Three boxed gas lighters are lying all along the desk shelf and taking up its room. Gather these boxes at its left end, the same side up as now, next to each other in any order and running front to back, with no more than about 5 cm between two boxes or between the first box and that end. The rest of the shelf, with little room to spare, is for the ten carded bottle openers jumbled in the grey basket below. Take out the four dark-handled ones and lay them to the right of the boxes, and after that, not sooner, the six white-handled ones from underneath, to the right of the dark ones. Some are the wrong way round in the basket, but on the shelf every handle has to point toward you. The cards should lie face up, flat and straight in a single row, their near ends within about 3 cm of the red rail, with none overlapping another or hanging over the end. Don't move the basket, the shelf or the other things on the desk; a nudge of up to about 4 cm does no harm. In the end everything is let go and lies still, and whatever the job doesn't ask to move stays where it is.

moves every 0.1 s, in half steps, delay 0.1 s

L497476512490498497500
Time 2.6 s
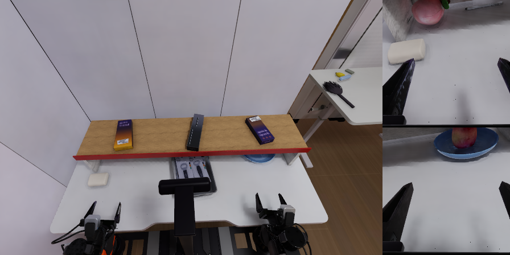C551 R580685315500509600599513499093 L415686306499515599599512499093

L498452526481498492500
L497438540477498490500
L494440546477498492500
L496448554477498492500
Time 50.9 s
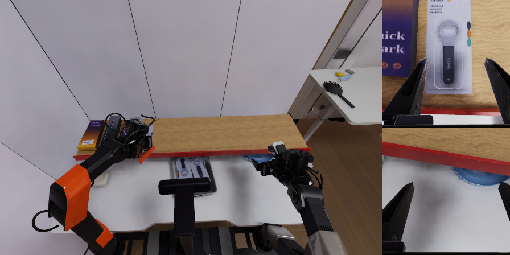C551 R574660343484557581598499520092 L447660367496568573600500505070

L554492446506504498516
L554496446506504500505
L556502446506506500500
L558506448506506500500
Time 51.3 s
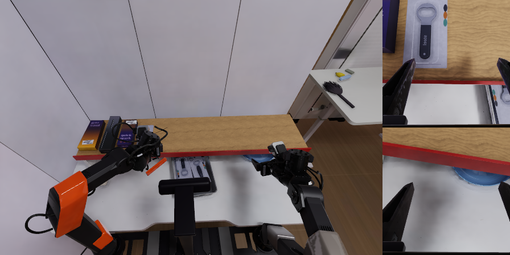C551 R574660343484557581598499520092 L459659356497565576600500505092

L558516452506504500500
L558524456506504500500
L559538465504502502500
L559544471504502502500
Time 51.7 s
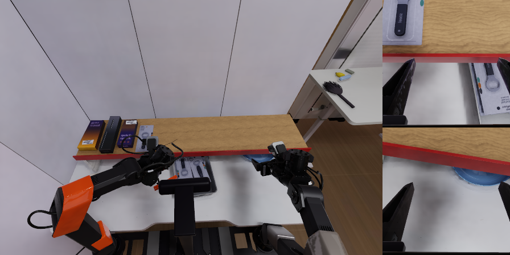C551 R574660343484557581598499520092 L467662348497561579600499504092

L560548479504500502500
L558550483
L561548489502498502500
L561544491502494500500
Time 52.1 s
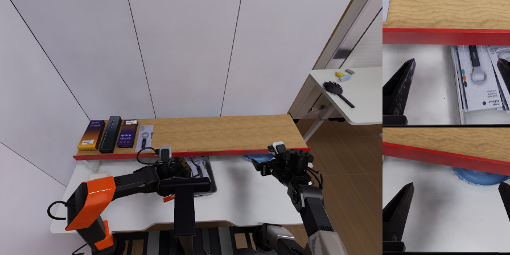C551 R574660343484557581598499520092 L478671345496559580600499506092

L565540491500494500500
L565538491498494502500
L543524495
L538520497500498502500
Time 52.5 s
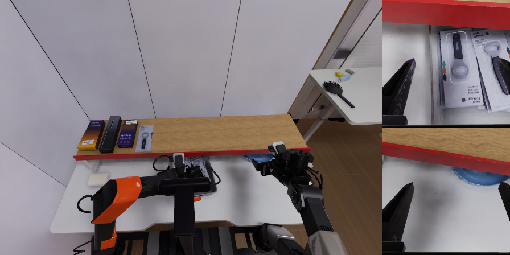C551 R574660343484557581598499520092 L491679343491559580599500511092

L537516495500494500500
L543518495500494498500
L528516496
L522512498
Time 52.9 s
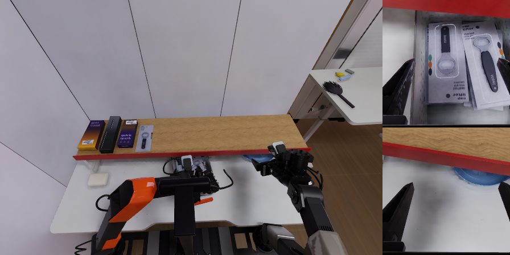C551 R574660343484557581598499520092 L496683342488560579599500515092

L520508500500498500500
L520506500
L518510499500498500500
L516508497
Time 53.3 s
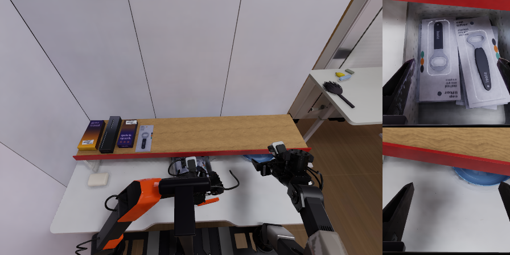C551 R574660343484557581598499520092 L500684342487560579599500516092

L516506497500498500500
L516506499
L514506499500498500500
L508502499
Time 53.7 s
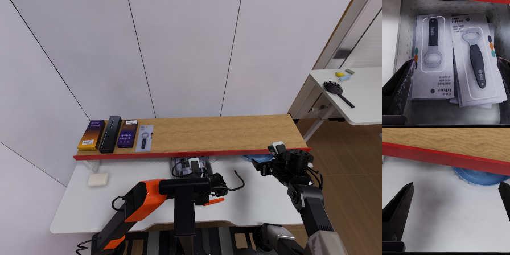C551 R574660343484557581598499520092 L502685341486560579599500517092

L504500500
hold
hold
hold
L511510509496502498460
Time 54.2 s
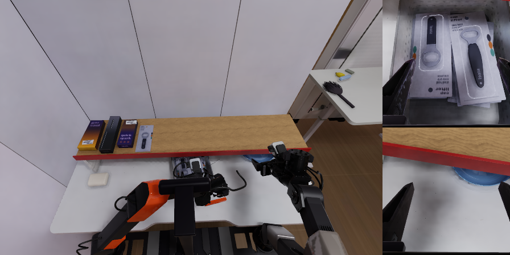C551 R574660343484557581598499520092 L502686341486560579598500518092

L523524516490504495460
L528534520488504495460
L526536526488502497477
L526536526488504497489
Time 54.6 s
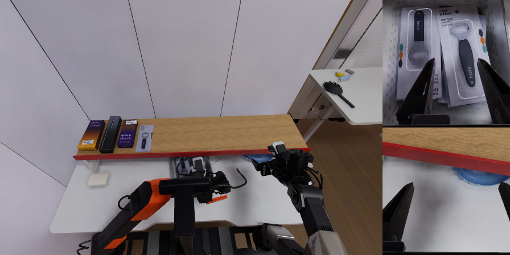C551 R574660343484557581598499520092 L508691344490565575599499514039

L526534526488504497500
L517536517492502497500
L509540511
L502534504
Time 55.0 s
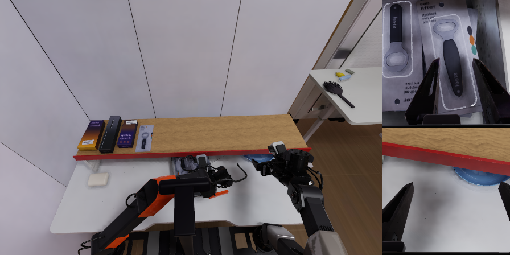C551 R574660343484557581598499520092 L512697347493569572599497512036

L498526502
L496512502500500500464
L498504502500500500464
L498504502498500500478
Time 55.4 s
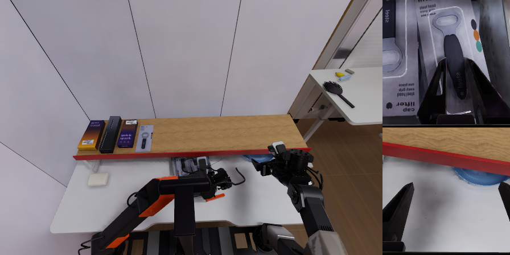C551 R574660343484557581598499520092 L512700347493569572599497512019

L498504502498500500481
L500504502498500500481
L498504502498500500481
L500488502
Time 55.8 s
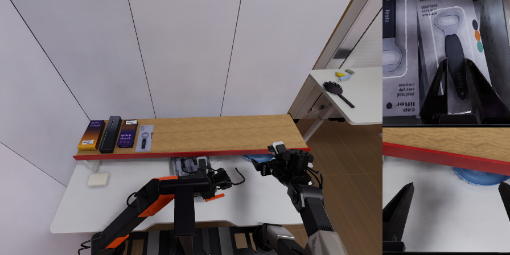C551 R574660343484557581598499520092 L512700347493569572599497512019

L498470500
L500446502
L504430502
L506450502
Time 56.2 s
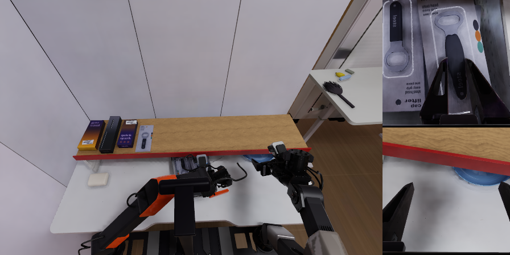C551 R574660343484557581598499520092 L511693347492571570599500512019

L506476502
L502496500
hold
L502496498
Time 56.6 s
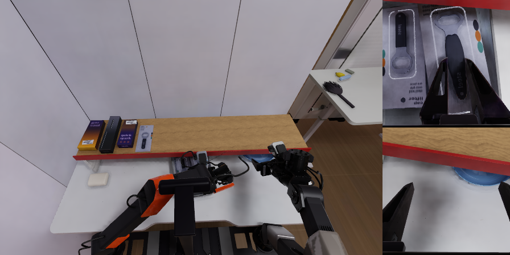C551 R574660343484557581598499520092 L511691347493570571599498512019

L502496500
L500496500
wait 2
L485498491500502500490
L469496481500506500490
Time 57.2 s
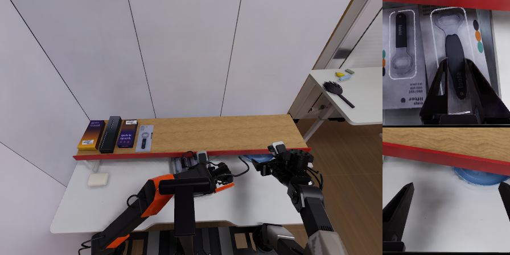C551 R574660343484557581598499520092 L511691347493570571599498512019

L452490470498508502490
L447488464498510500490
L443488459498512500490
L437490457496514502490
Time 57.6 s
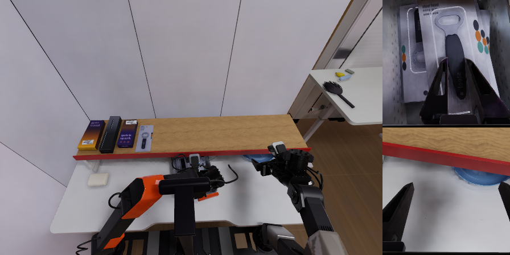C551 R574660343484557581598499520092 L503689343496570571600498508019

L435488457496514502490
L435486457498512500490
L437486457498512498490
L439486457498514500490
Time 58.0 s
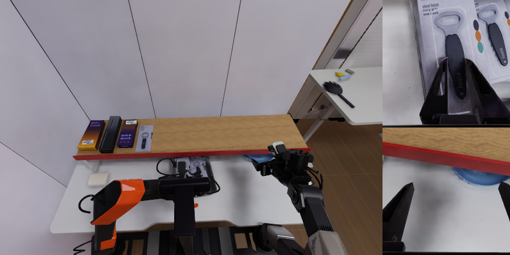C551 R574660343484557581598499520092 L491687335501571570600499499019

L439482457500514500490
L439480457500512500490
L441472459500512498490
L443468463500512498490
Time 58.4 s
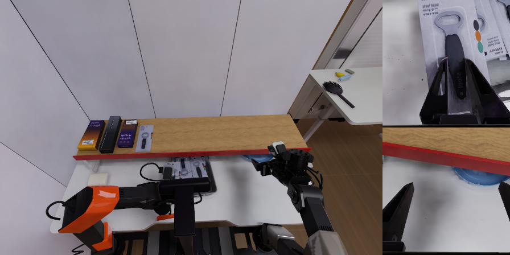C551 R574660343484557581598499520092 L478683326508572569600499490019

L446458468500510498490
L448452472502508500490
L455444480502508500490
L459438489504508498490
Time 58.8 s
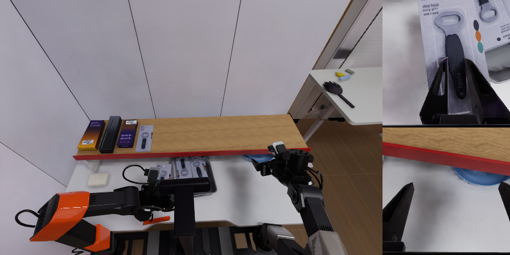C551 R574660343484557581598499520092 L468677321510572569599500486019

L464434501504506496490
L465434511504504496490
L471440532
L476448548504500496490
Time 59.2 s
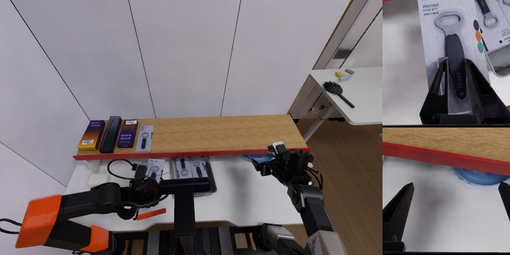C551 R574660343484557581598499520092 L462665322514570570598500480019

L485462565
L492474572502494496490
L496482576500492498490
L502492576498494500490
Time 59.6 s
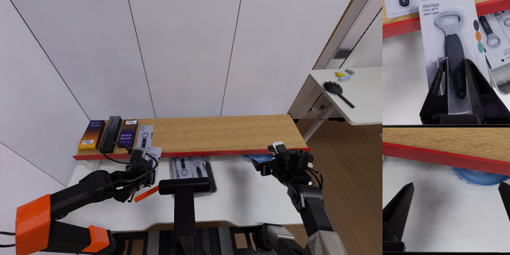C551 R574660343484557581598499520092 L459657335514569571598499481019

L504496579500494500490
L504498579500494500490
L506502579500494500490
L508502579500494500490
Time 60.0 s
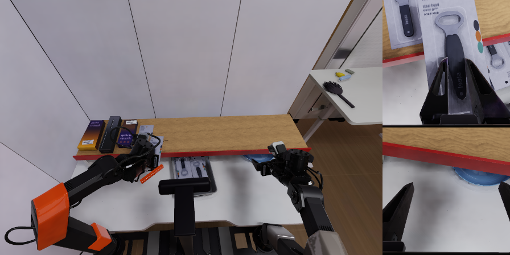C551 R574660343484557581598499520092 L460657348512569571599499483019

L508508579
L508510579500496500490
L508514577500494500490
L510518575
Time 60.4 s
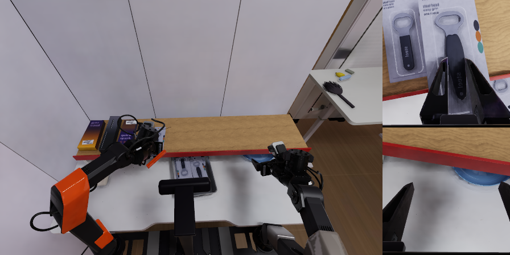C551 R574660343484557581598499520092 L462658362510570571599500486019

L509528565500496500490
L505536557
L503548532
L499556512
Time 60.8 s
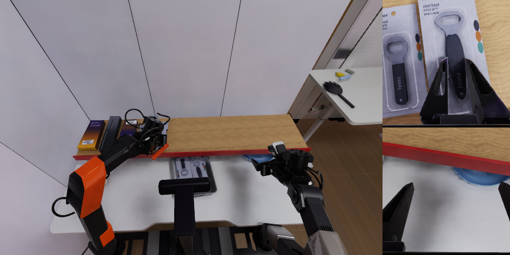C551 R574660343484557581598499520092 L464664375509569572599499489019

L496548498
L496530498
L498510500500500500514
L498508500498500502514
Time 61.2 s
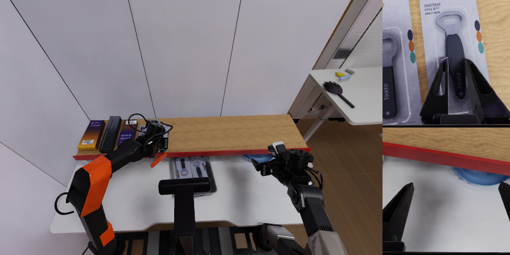C551 R574660343484557581598499520092 L464671375509569572599499489020

L498504500498500502511
L498504500
hold
hold
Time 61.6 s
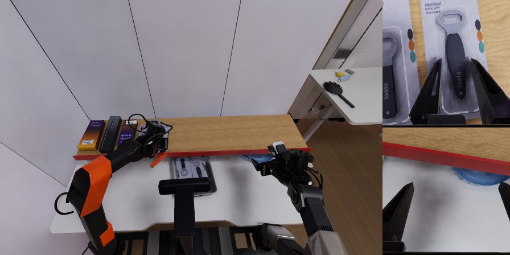C551 R574660343484557581598499520092 L464671374509570571599499489031

hold
L498490494
L499476490
L499450482
L500428476
L503442482504502496500
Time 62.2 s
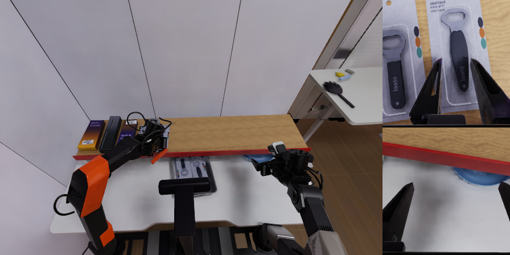C551 R574660343484557581598499520092 L462665372507572569599501489031

L506468494504502496500
L502494498
L504502498
L504498498
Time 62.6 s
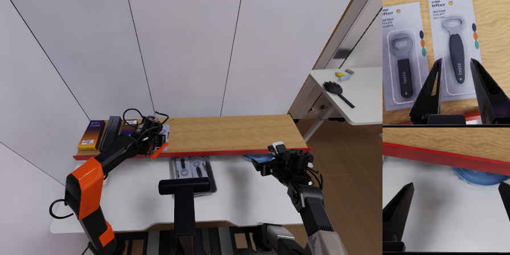C551 R574660343484557581598499520092 L462661371508570571599500489031

L502498498
L502498498
hold
R510510495498494500500 L518494477498496500540
R521518492496488500500 L534492457494494500540
R537528489494494500500 L547490444494496500540
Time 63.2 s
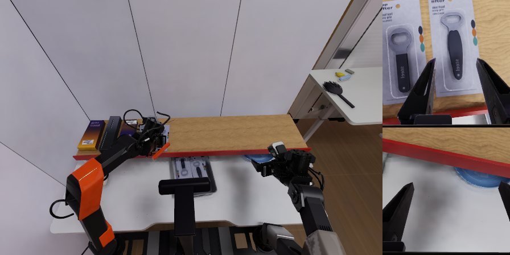C551 R574660342478556580596498528092 L465660367506572570600499492064

R541532491494494500500 L549490444494494502528
R541534491492494499500 L551494442492494501516
R541532491492496501500 L553498444492496499505
R537530491492494503500 L550508448492496501500
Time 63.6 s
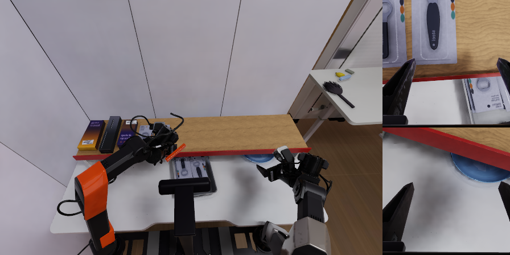C551 R580665340473558577594497535092 L472659357502575566600499498092

R535528493492494501500 L550516450492496501500
R535528493492494501500 L552532458494496502500
R533524495494494502500 L551542464494496502500
R533524495494494504500 L548552476498494502500
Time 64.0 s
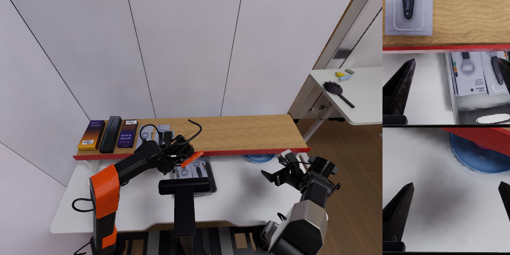C551 R585670338468562572590497543092 L482663348500578563600498502092

R533526493494492504500 L545558486502494502500
R535526493494492504500 L545560488510494503500
R535526493494492504500 L545560488514492505500
R522518498494496504500 L529540490508496505500
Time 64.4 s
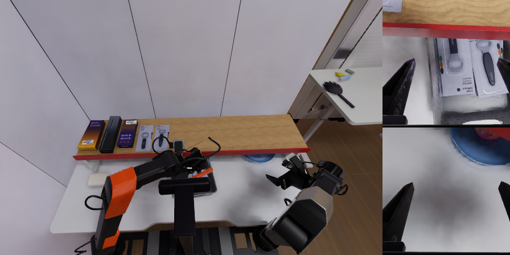C551 R590675335463564567586497551092 L491674345495574567600498509092

R520518498494496504500 L527534490510496505500
R520516496496492500500 L527528490516494501500
R523518494496494502500 L531530486514496503500
R516512497 L521528490506498504500
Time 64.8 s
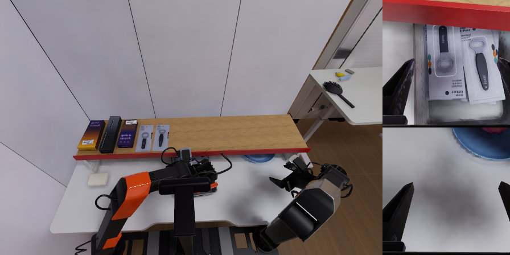C551 R594678335459565564583497556092 L497679343491567573599499513092

R514512497496498504500 L516520495506496502500
R514510497 L514514497510496501500
R514512497498498502500 L517512493508498501500
R512510497498496500500 L515516493506498502500
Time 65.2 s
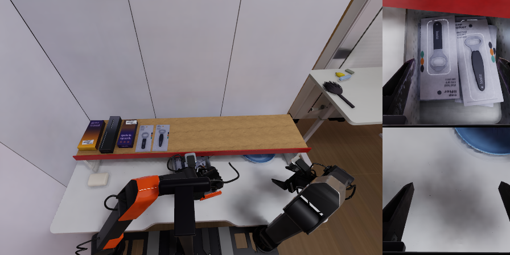C551 R596680334458566562582499557092 L500682342489564576599499515092

R510508497 L512514495506496502500
R510508499498498500500 L512512495506496502500
R508508497498496500500 L512510495506498502500
R508506497 L510510497
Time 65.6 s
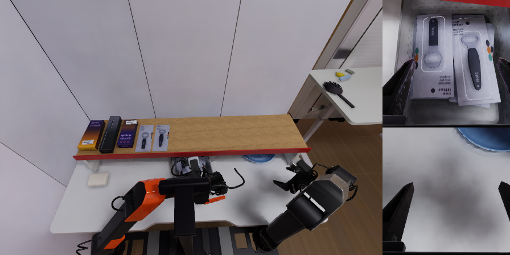C551 R597681333457567561580498560092 L502685341486560579598499517092

R506504498 L506506498
R504502500
hold
hold
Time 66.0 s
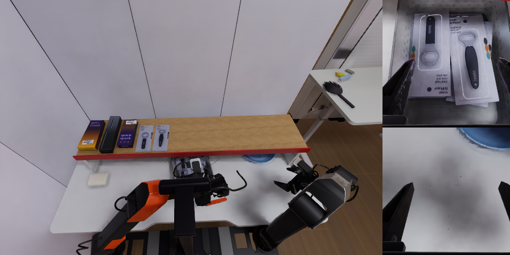C551 R598682333456567560580499560092 L503685341486560579599500517092

hold
L483514515506490496460
L467528531510480495460
L457542539508476497460
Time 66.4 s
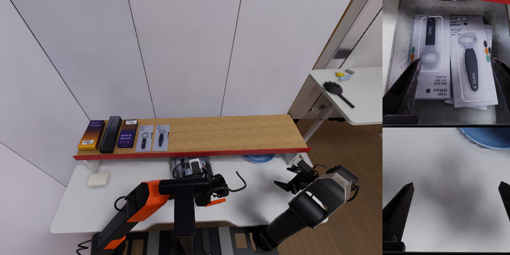C551 R598682333456567560580499560092 L501687343484557580597496523059

L454544544508474497478
L454544544510474497491
L454544544510474497500
L467546531506482498500
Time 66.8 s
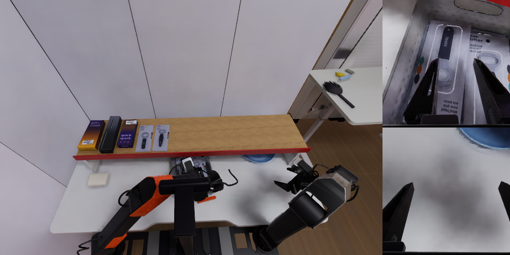C551 R598682333456567560580499560092 L494694350473553581592490537038

L480546518502490500500
L491536507
L496526502
L498512502500500500462
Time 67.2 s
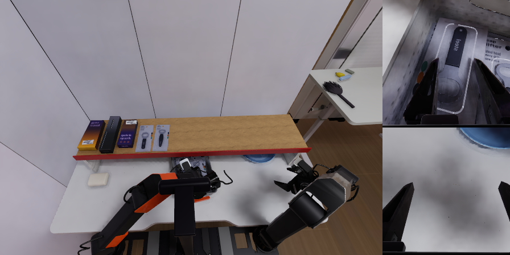C551 R598682333456567560580499560092 L491701353468551580590489543038

L498506502500500500462
L498504500500500500476
L498506500498500502483
L498506500498500502483
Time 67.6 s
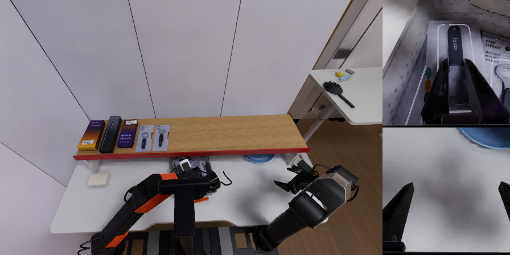C551 R598682333456567560580499560092 L491701354468550581590488543018

L498506500498500500483
L498488500
L498468500
L500438500
L500416502
